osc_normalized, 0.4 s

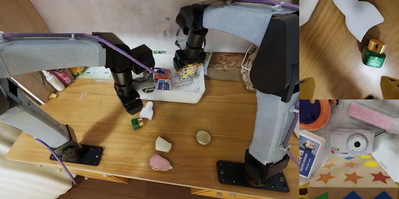R 379 -98 123, 17 8 -98, 42 -91 0, 56. L 185 115 108, 3 4 -100, -79 -61 -5, 70. Camera -103 -35 543, 57 14 -81, 13 -99 -8

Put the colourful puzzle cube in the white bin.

[0.078, 0.045, -0.181, -0.006, 0.007, -0.030, 0.68, -0.124, -0.034, -0.094, -0.003, 0.032, -0.174, -0.52]
